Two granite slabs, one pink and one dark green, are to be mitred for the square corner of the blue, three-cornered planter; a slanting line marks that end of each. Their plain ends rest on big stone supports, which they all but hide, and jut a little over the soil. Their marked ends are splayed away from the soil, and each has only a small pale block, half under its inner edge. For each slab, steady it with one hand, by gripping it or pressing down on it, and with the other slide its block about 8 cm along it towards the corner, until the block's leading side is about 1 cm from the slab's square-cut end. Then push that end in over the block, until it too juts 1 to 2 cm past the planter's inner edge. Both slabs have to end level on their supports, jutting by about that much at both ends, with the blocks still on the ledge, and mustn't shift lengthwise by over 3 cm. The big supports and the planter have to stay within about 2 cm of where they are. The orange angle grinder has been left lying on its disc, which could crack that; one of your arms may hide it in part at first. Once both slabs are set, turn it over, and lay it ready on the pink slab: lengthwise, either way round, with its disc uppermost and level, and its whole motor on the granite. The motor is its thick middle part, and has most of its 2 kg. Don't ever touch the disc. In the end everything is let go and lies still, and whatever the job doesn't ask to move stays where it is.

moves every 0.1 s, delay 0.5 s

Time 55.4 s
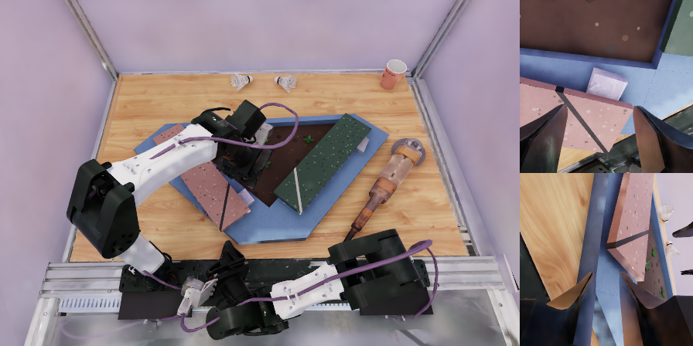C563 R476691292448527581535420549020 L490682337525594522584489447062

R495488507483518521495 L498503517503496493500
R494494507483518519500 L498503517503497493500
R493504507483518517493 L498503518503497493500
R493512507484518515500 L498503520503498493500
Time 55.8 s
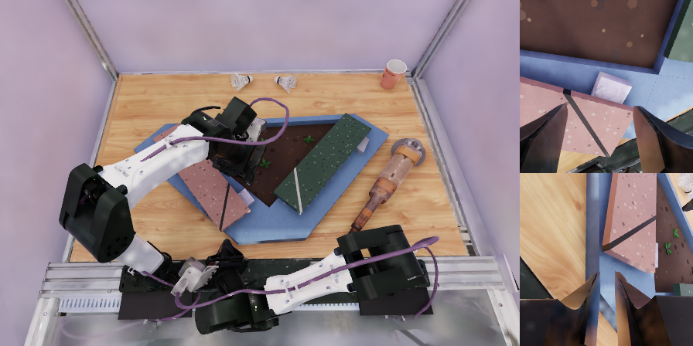C563 R475688295455532584556437554011 L488681340529593524586486451062

R493515509484519514500 L497504520504499493500
R493514510484519514500 L497505520504499493500
R495513513485520513500 L497506520503500494500
R497513514485521512500 L498505521504501494500
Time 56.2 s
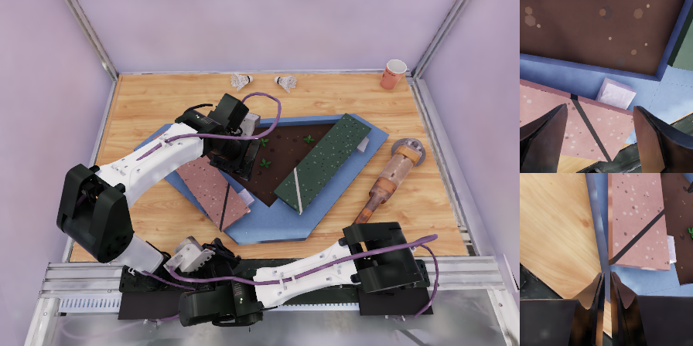C563 R469683296461538584576462553000 L487681343532591526587482454062

R501514516486523511500 L498506522504501494500
R505514516486523510500 L498508522503501494500
R510511513490518506500 L499509518502501495500
R514509510495512502500 L499511516502502496500
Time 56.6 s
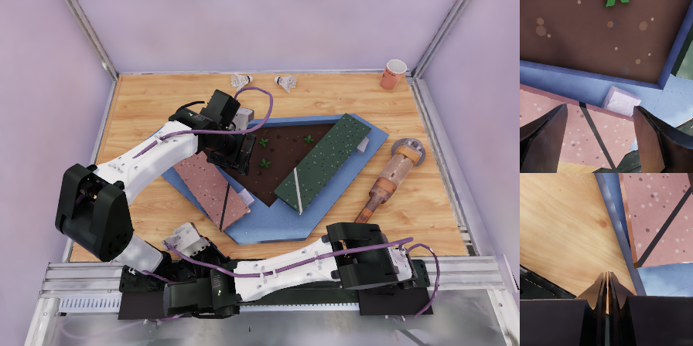C563 R464687297467546582587480546000 L485681346535589528587479456062

R515507508498506500500 L499512515501502497500
R514507507501503499500 L499513515501502497500
R514507507501502498500 L498514514
R513504509502502499500 L499513515501501497500
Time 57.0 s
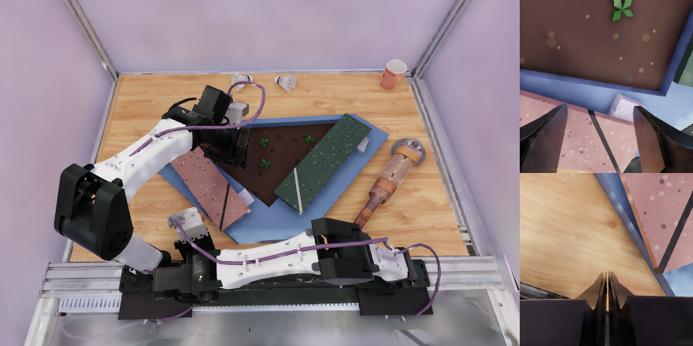C563 R461691301477555580596498529000 L483680351539587531587476456062

R510498510 L499512515502501497500
R511497510 L498512516502501497500
R510494509 L498512515501501497500
R509491508 L499513512
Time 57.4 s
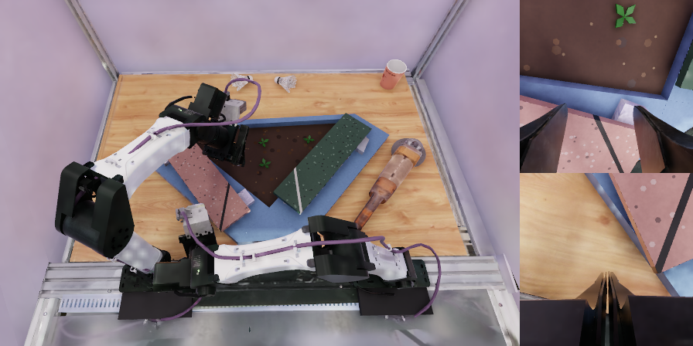C563 R463696302481559579597500523000 L482681353542586531586475455062

R507487507 L500512510
R507486506 L501510508
R507485507 L501510508
R507486507 L501509508
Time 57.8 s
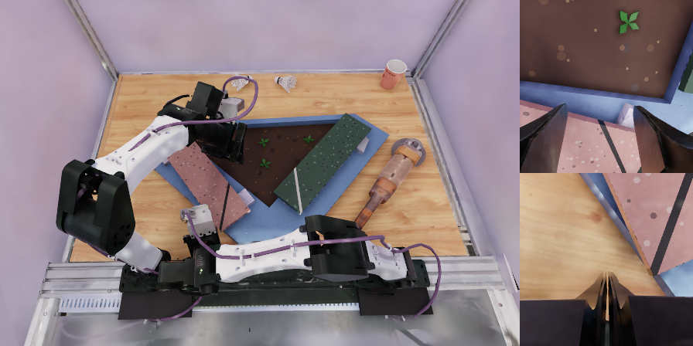C563 R465699303482559579597499522000 L482681355543584532585474454062

R506486506 L500510508
R504486505 L500509507
R503490503 L500507504
R502496502 L500503502
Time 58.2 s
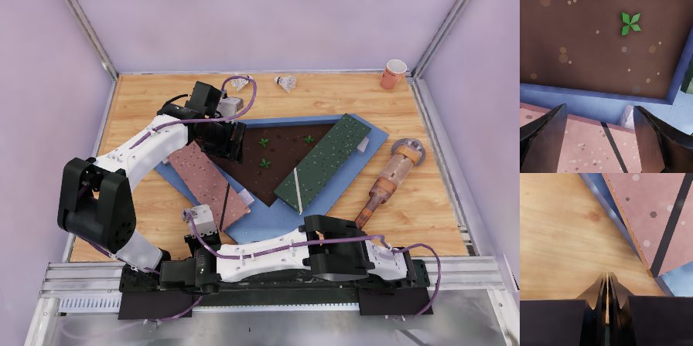C563 R465700304482559579597500522000 L481682356544584531585473454062

R503501502502500498500
R503503502502500497500
R503503501501500497500
R502503501
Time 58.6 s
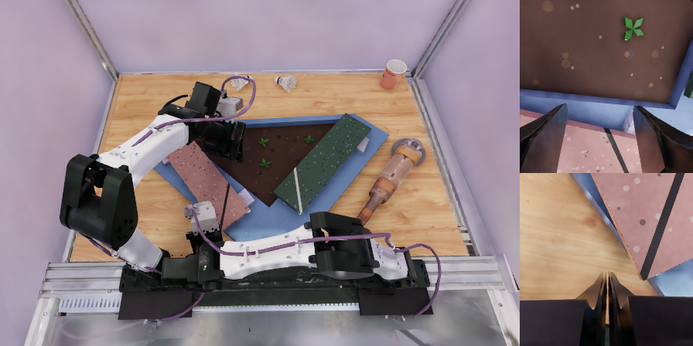C563 R465696305481559579598502521000 L481684358545584531584472454062

R501503500
R500503500
R499503500
R498502500
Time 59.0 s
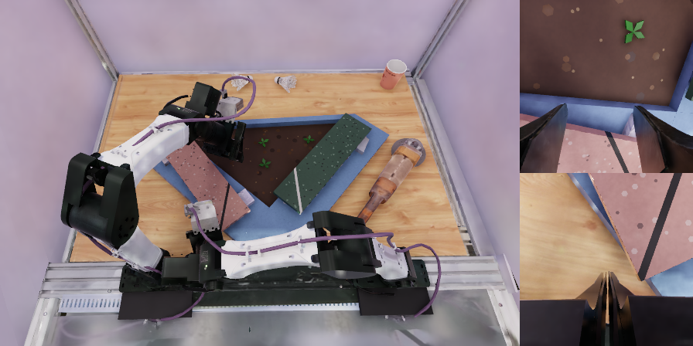C563 R466695305482558580598502521000 L482684358545583532584472453062

R498502500
R498502500
R500502502
R502502505
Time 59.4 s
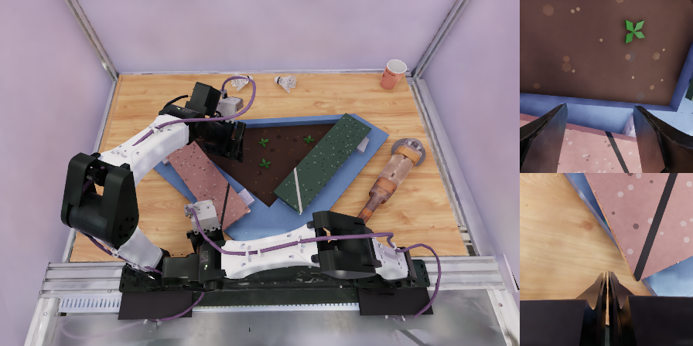C563 R466695305483558580598500521000 L482684358545583532584472453062

R506502509
R509502512
R513502513
R512496513
R510488512500499505500
R514487515500500504500
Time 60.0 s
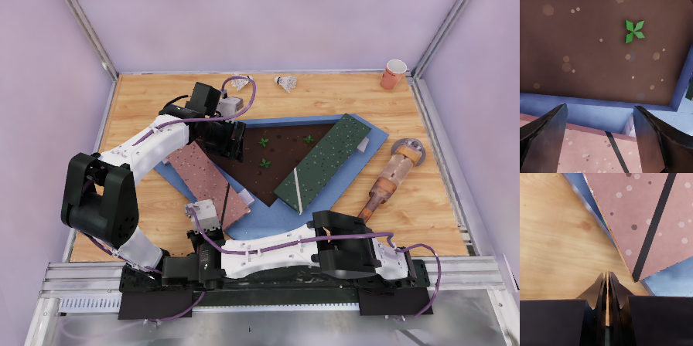C563 R467695306483558580598499521000 L482684358545583532584472453062

R517488519
R520490522
R519491520
R521493521
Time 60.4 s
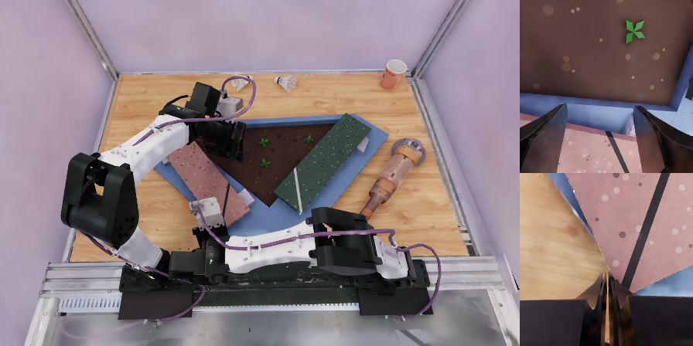C563 R469699309483558580598499522000 L482684358545583532584472453062

R522494521501502497500
R524495521501502496500
R523496520501503496500
R523497520501503495500
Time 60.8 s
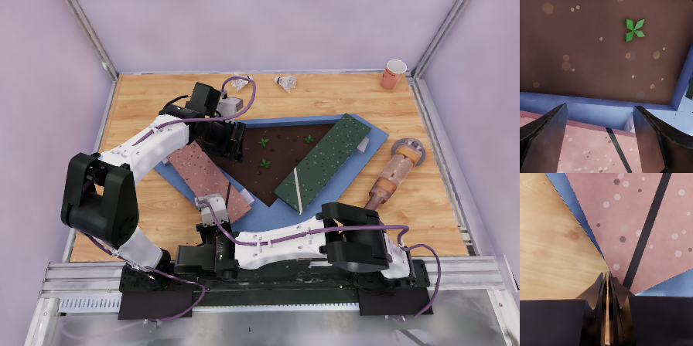C563 R470697311479558579597504523000 L481685358545584531584472454062

R524498519502503495500
R526498520502503495500
R527498521502503495500
R526498520502503495500
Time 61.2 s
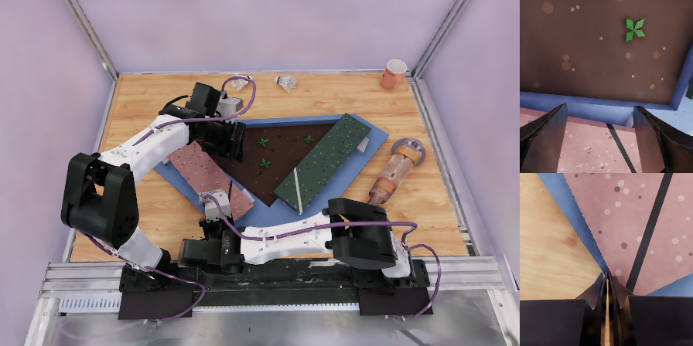C563 R471696313477558578597505524000 L481685358545584531584472454062

R524498518502503494500
R523499516502503494500
R522499515502503494500
R522499514502504494500
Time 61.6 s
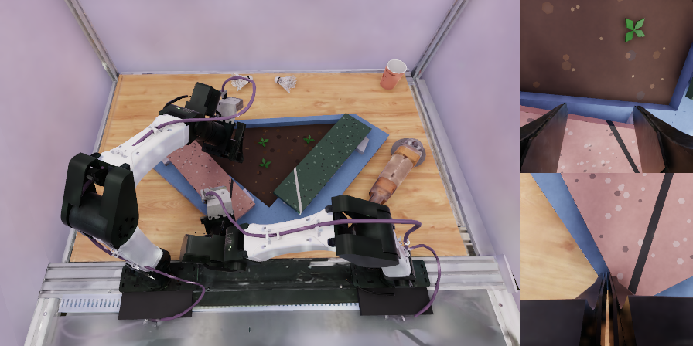C563 R472696314477558578597506524000 L481685358545584531584472454062

R522499514502504494500
R521499513502504494500
R517500510502503495500
R511500505502502496500
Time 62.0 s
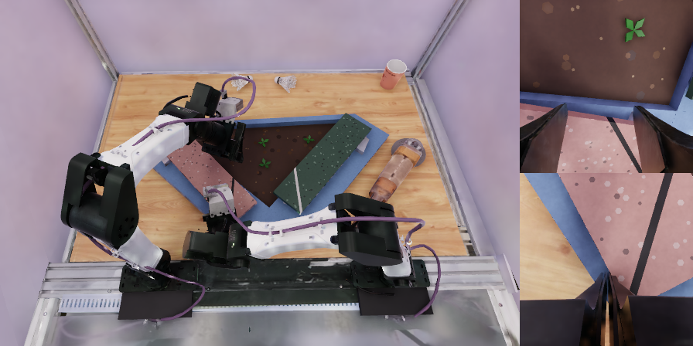C563 R473696315476558578597506525000 L481685358545584531584472454062

R505500501
hold
hold
hold
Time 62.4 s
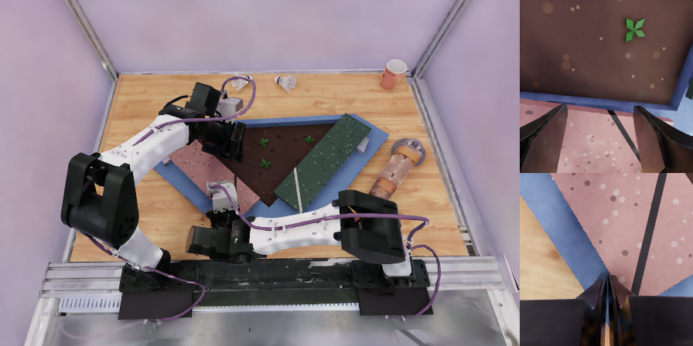C563 R477696319480558579597503522000 L481685358545584531584472454062

hold
hold
hold
R499500498
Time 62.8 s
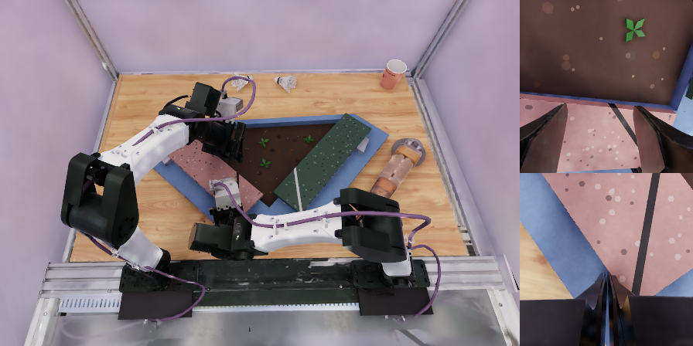C563 R478696319482558579598501521000 L481685358545584531584472454062

R498500498
R498500498
R497500498
R497500498
R494499495 L494496501501497500500
R491498491 L487492502502495500500
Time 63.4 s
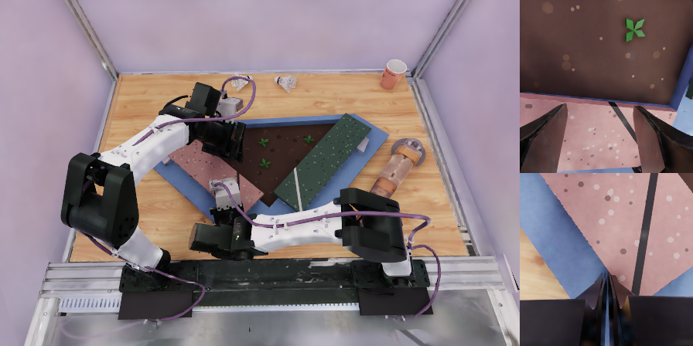C563 R479696320483558580598500521000 L481685358545584531584472454062

R485493486 L479488503503492499500
R478489481 L475485504504490499500
R486480483496501503500 L476487503503491500500
R497474485492502504500 L479490503502492500500
R507470484489503504500 L480494502501493501500
R502472484489502507500 L485498501500494501500
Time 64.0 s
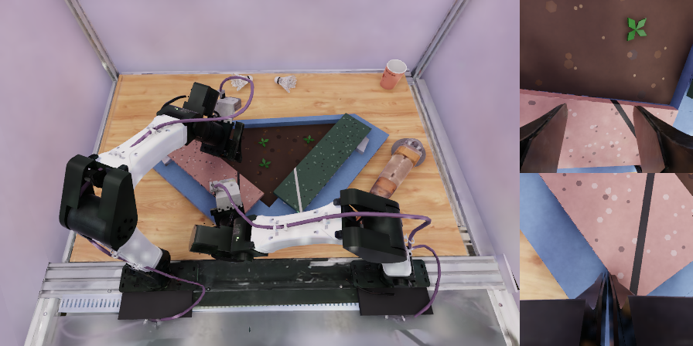C563 R480695319485557581598497520000 L479683358545583534585472456062

R505467487488504509514 L484497500500494501500
R509468489487505509507 L482495501501493500500
R517470491485507508506 L478494501501492500500
R509479491486505509500 L482495501501494500500
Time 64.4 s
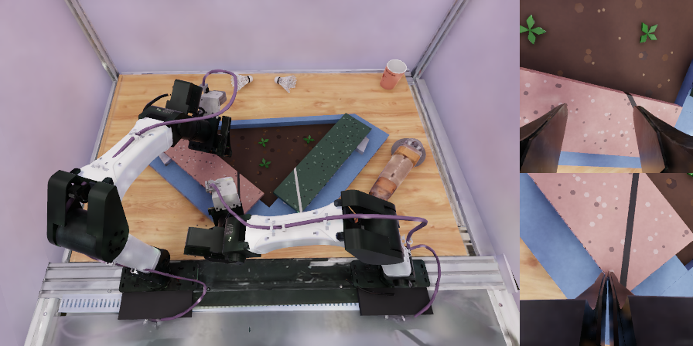C563 R483690319493556583598489516000 L472678359543580541588473461062

R513485493485507508513 L483495501500494500500
R515491494485508507513 L483496501500494500500
R522494496484510505510 L479495501500493500500
R514496495485508507500 L483496500501495500500
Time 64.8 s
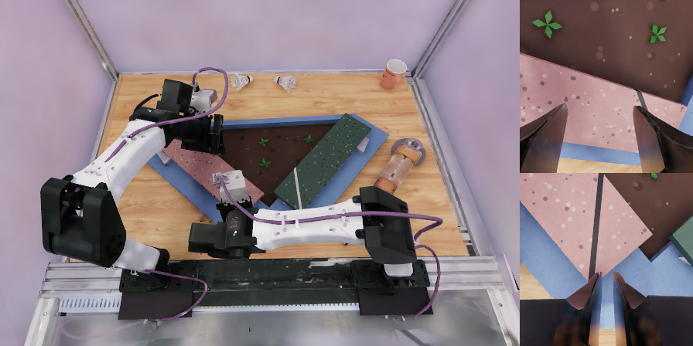C563 R491680319499557582598486511005 L467677360540580545590473466062

R516498495485509507513 L484495500501495500500
R518503494485509507513 L483495499501495500500
R526508496484511505510 L480495500501494500500
R520510495485510505500 L483496500501495500500
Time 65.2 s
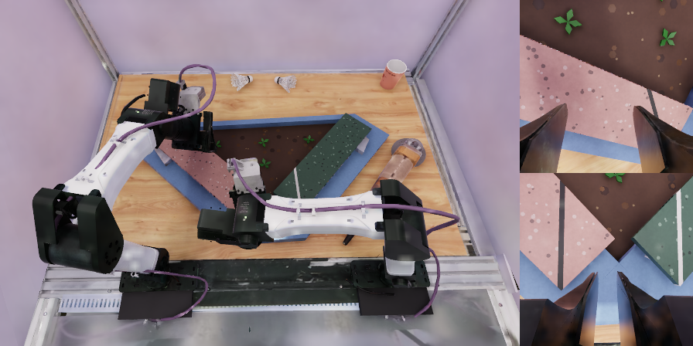C563 R501675322509560580598483502017 L461674360537579549592474472062

R521511494485510505514 L484496500501496500500
R521511493486511505514 L484496500501496500500
R528513494485513504510 L480495500501495500500
R519511493487511506500 L485496500501497500500
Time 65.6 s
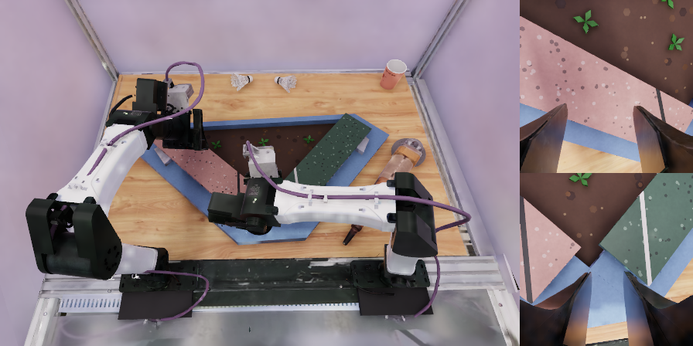C563 R511673326519563576598479493030 L455672360534578553594474478062

R519510493487511506513 L486495500501497500500
R521510492487512506514 L486495500501497499500
R527510494486514506510 L482493501502496499500
R519509493487512507500 L487494501502497499500
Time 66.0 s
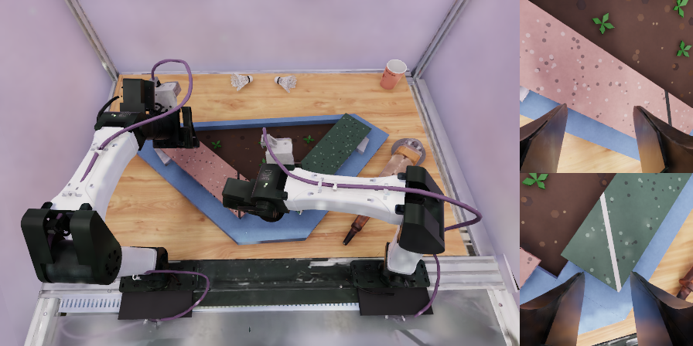C563 R523674330531564570595472484043 L449670361530577556595474484062

R518508493488512507513 L488493501503498499500
R519508493488511507513 L489493501502498499500
R527509495487513506510 L484492501502497499500
R520509495488511507500 L488494501
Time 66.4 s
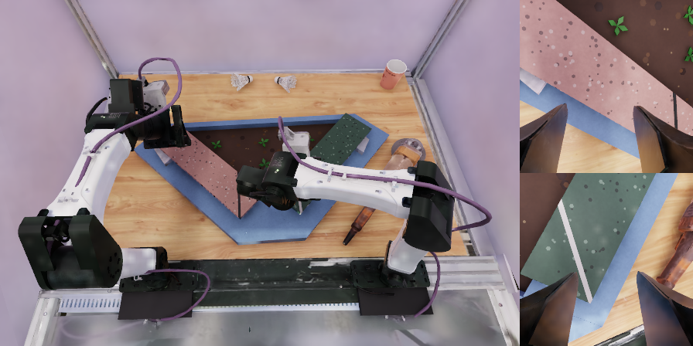C563 R534674332542565563591466475057 L443669360526576559596475490062

R519509496488511507514 L488492502503498499500
R518511497488510506514 L488490503504498499500
R524512500487512505510 L483488503504497499500
R518512499489510506500 L487489503504498499500
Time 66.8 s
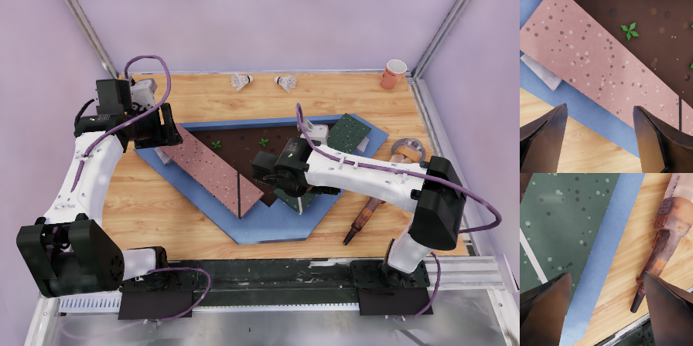C563 R546673335552566555586461466069 L438667360523575562597475495062

R516512501489510506500 L487489503504498499500
R516514503490510505500 L487487504504498499500
R522515508490513504500 L483486504505496499500
R515515506491511505500 L487487504504498500500
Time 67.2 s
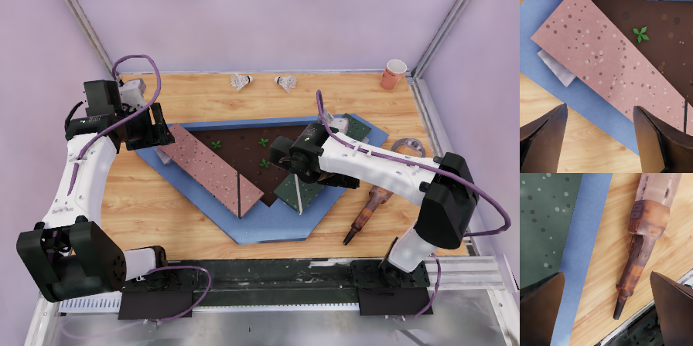C563 R556673337559566546580457459082 L434666360520574564597475499062

R514519509491510503500 L486485505505498500500
R513522514491509501500 L485483505505498500500
R518524520491512499500 L480481505506496500500
R522526526492513498500 L479480506506495500500
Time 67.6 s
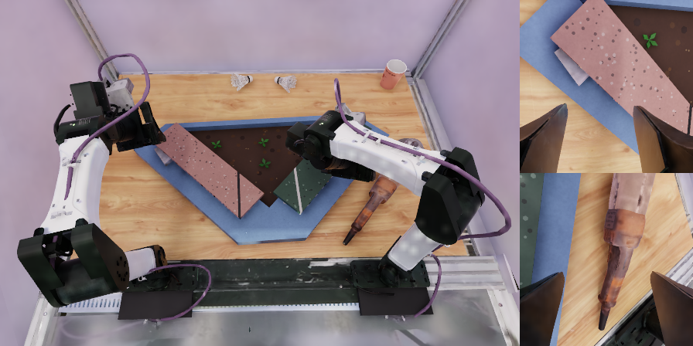C563 R569673341568565533572450452083 L427664359516573567596474506062

R521526530495513498500 L480480506507496500500
R518525529496511499500 L482480506506497500500
R510522524498508501500 L486483506506498500500
R503520517499505503500 L484481507506498500500
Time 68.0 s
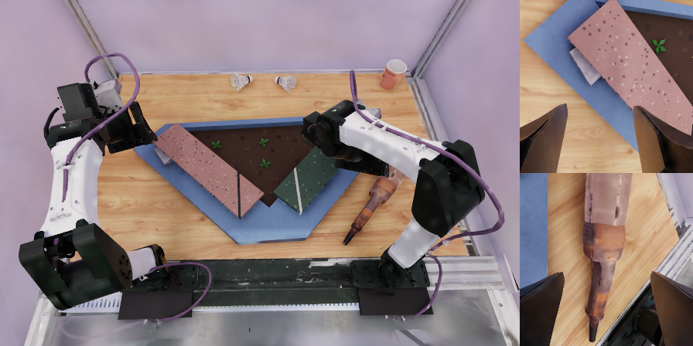C563 R579676343576563519562441449083 L422663359512572568596474511062

R497519511500503504500 L483482506506497500500
R494519508501503504500 L481480507507497501500
R492519508501503505500 L486483507506498501500
R491520507501503506500 L490484508506499501500
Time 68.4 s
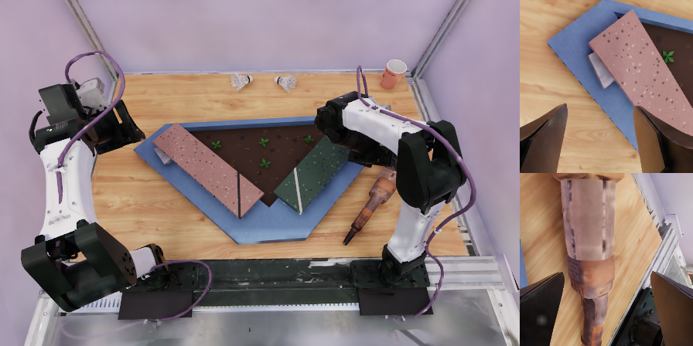C563 R590681350583555505549431447083 L415660358506570571595473518062

R491519506502503507500 L491484508506500501500
R491519505502503507500 L489483508506500501500
R491520505502503507500 L489483509506499501500
R491520504501503507500 L490483509506500501500
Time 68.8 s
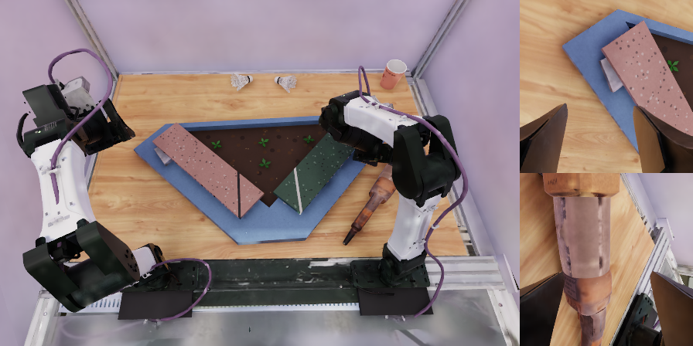C563 R592682350586552503546427449083 L409658357502568573593473523062

R491521503500503507500 L491485509506500501500
R491521503500503506500 L490485509506500501500
R490521503500503507500 L492486510505500501500
R490521503501503507500 L495486510505501501500
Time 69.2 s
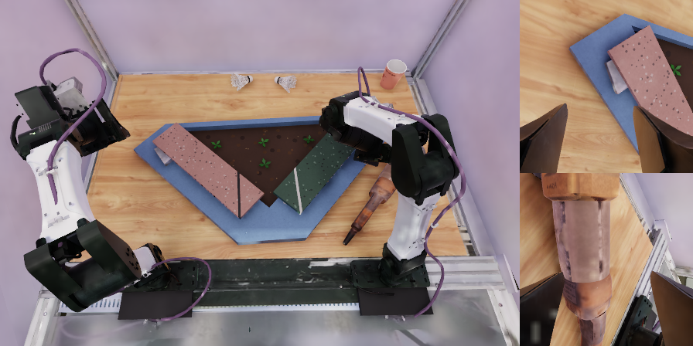C563 R593682351586551503545427449083 L407657357500567574593472525062

R489520503501504507500 L497487511505502501500
R489520503501504507500 L498489510504502501500
R489518502501504507500 L498489510504502501500
R490514501502504508500 L498490510504502501500
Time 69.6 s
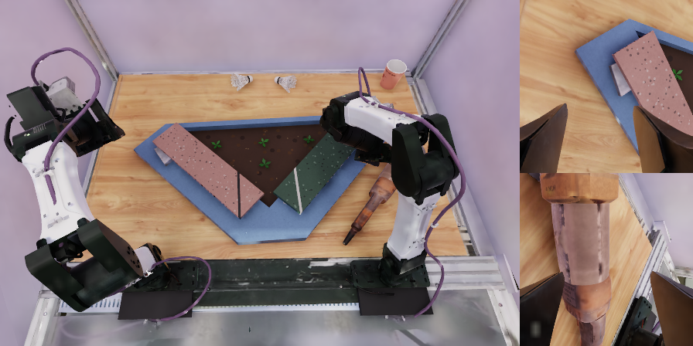C563 R594682351587550503544426449083 L404656356498567574592472527062

R491508500502503507500 L498491509504502501500
R493505499502503506500 L498496507
R496502499501502504500 L499499505
R497499499 L499499503
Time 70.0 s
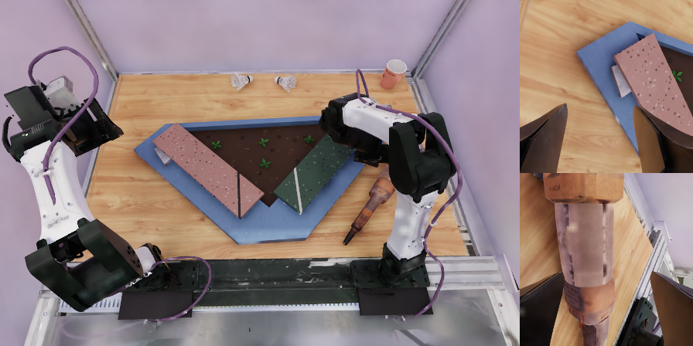C563 R593685352587550502544426450083 L404655357498566575592472527062

R499497500 L499498502
R500496501 L499498501
R501496501
R501496501
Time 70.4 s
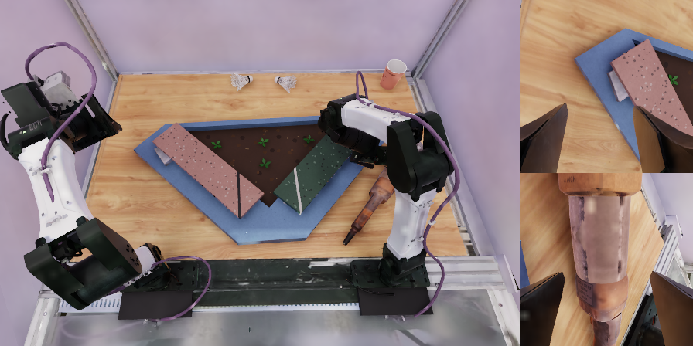C563 R591688352584555501547429448083 L404653359499564577592471525062

R501496501
R501496501
R501496501
R501497500
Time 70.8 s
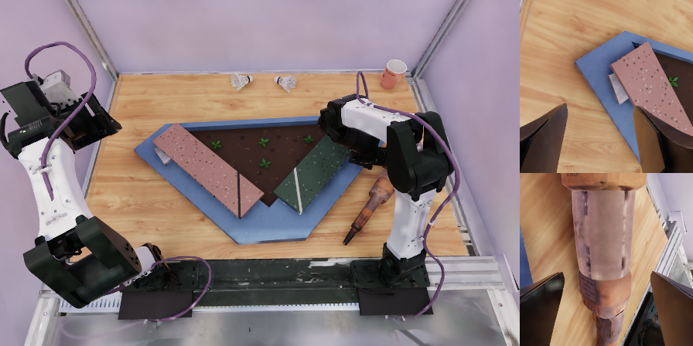C563 R591689351583556500548429448083 L404653359499563577593472524062

R501497500
R501497499
R505501499
R508504499
R514511498
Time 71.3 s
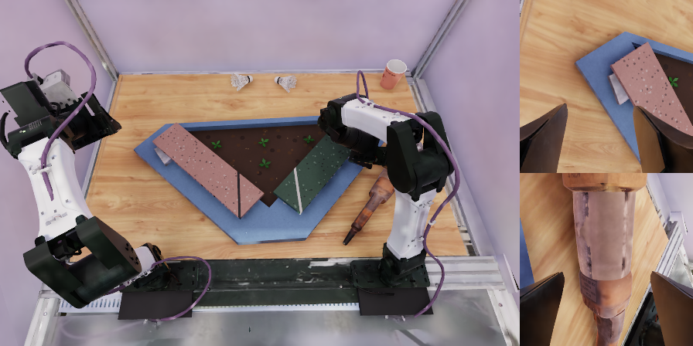C563 R591688352583556500548430447083 L403653359499563577593472524062

R519518497
R522522496499497498500
R521522499499496498500
R515516502500496498500
R512513503501496498500
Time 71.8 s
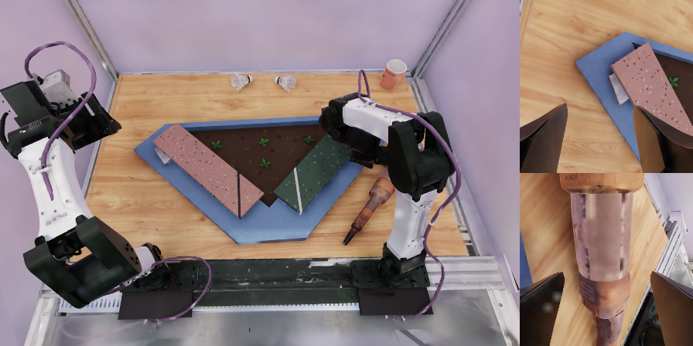C563 R592688352582557500547431446083 L403653359499563577593472524062

R511511503501496498500
R512512500500496498500
R512511500500497498500
R510508500500497497500
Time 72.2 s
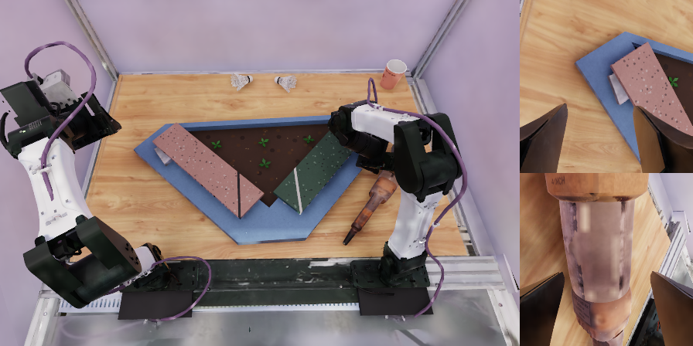C563 R598694349582557498547430447083 L403653359499563577593472524062

R509507500500497497495
R509508499500497497495
R510509498499497497500
R509507499499497498500
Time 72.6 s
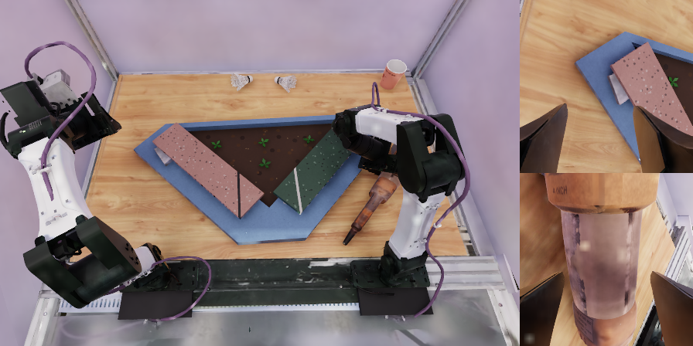C563 R600696350582557499548430446083 L403653359499563578593472524062

R507505500499497498500
R505503500500497498500
R504503500500497497500
R504503499499497497500
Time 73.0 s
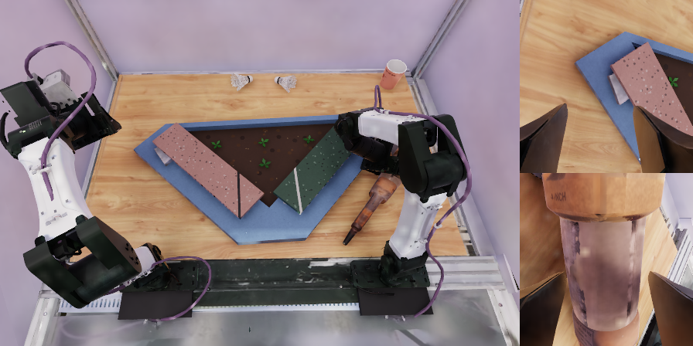C563 R602698349582557499548431446078 L403653359499563578593472524062

R503503499499498497500
R502502500
hold
hold
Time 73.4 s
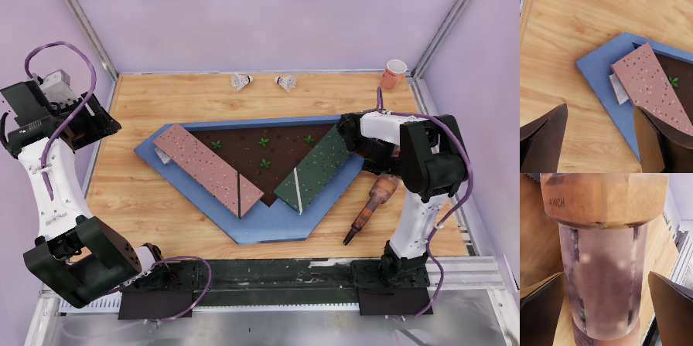C563 R603698349582557500548431446078 L403653359499563578593472524062

hold
hold
hold
hold
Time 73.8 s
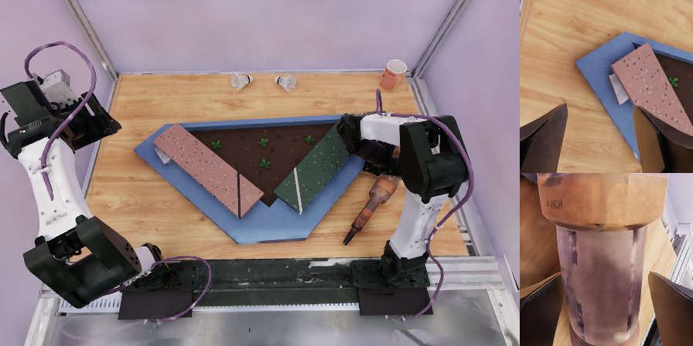C563 R604699349583555501548430447078 L403653359499563578593472524062

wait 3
R500501499499500501460
R500501499499500501460
R500501499499500500460
R500499498499500500460
R500499498499500500460
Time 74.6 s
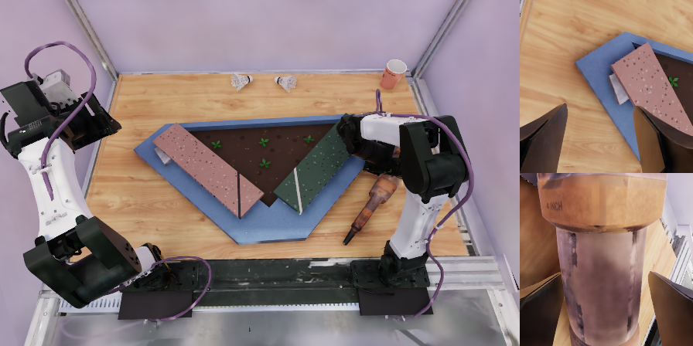C563 R604699350583555502547430447078 L403653359499563578593472524062

R501499498498500500460
R501495498500499501490
R501491499501499502490
R501483499504499504490
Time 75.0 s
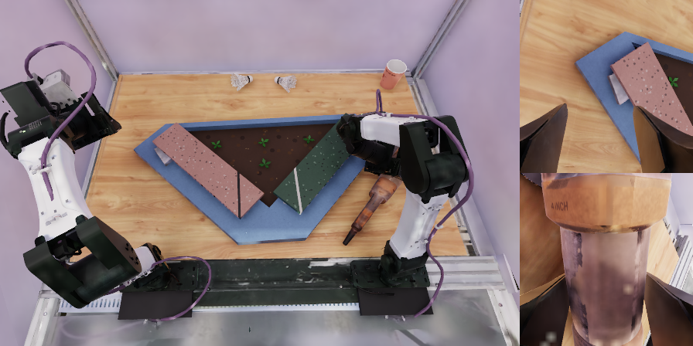C563 R604699350583556502548431446065 L403653359499563578593472524062

R501476499506498506490
R501468499509497510490
R501460500511496512490
R501449501514494514490
R504439502517492513490
R508432502521492512490
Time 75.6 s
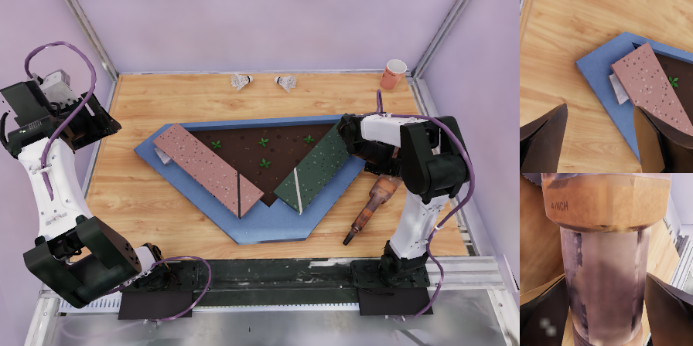C563 R604699350582558503549432445065 L404653359499563577593472524062

R512428505524493510490
R514427508527494509490
R513428512529495509490
R511440514525496504490
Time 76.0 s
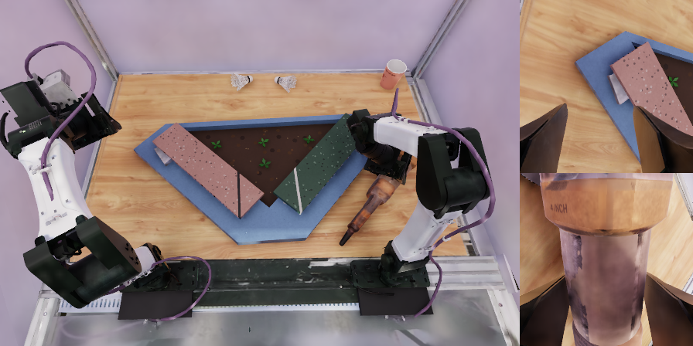C563 R600697348566574507562450440065 L404653359499563577593472524062

R509450519522497500490
R508459523519498496490
R508462527520499496490
R509461529521500495490
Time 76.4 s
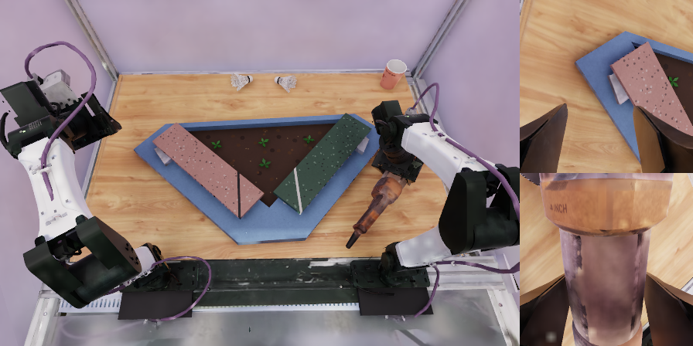C563 R601686343550585518572470437065 L404653359499563577593472524062

R511459530522501494490
R511460530522501493490
R510461530521501494490
R510466529518502494490
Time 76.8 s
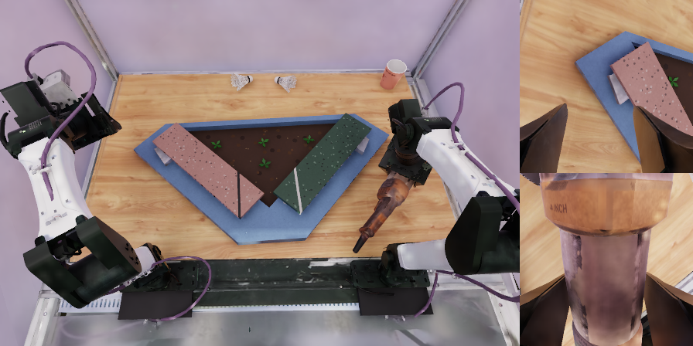C563 R600684340545587519575475439065 L404653359499563577593472524062

R509473526515502494490
R508483521511502495490
R505492514507502497490
R502497508504501499490
